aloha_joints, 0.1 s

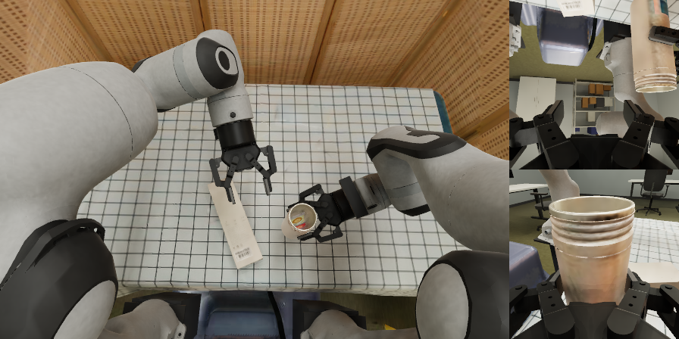R joints 25 6 -39 -150 52 90 152, 278 -122 170, -36 88 -31, 93 38 1, 63. L joints -18 12 1 -114 -33 71 -74, 313 -2 287, -85 -27 -45, 30 -95 0, 68. Camera 149 -17 863, 36 1 -93, 5 -100 1
[-0.318, 0.207, 0.013, -1.987, -0.578, 1.234, -1.298, 0.80, 0.440, 0.105, -0.678, -2.627, 0.910, 1.576, 2.653, 0.74]

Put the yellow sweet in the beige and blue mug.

[-0.265, 0.167, 0.055, -2.017, -0.495, 1.171, -1.222, 0.80, 0.512, 0.089, -0.597, -2.629, 1.021, 1.619, 2.720, 0.27]
